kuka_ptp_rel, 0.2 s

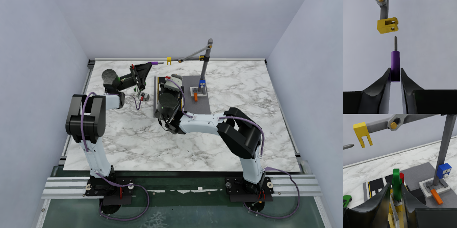R joints 57 118 76 54 75 -6, 403 18 219, 95 -31 5, -30 -95 -10, 14. L joints -5 113 60 70 65 88, 482 130 245, 34 -93 10, 25 -1 -97, 13. Camera -108 40 840, 49 -1 -87, -1 -100 0

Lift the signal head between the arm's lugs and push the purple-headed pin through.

R: PTP_REL {A1 -0.01, A2 0.37, A3 -0.34, A4 2.01, A5 -0.09, A6 -0.88}
R: GRIP(0.0)
L: GRIP(0.0)
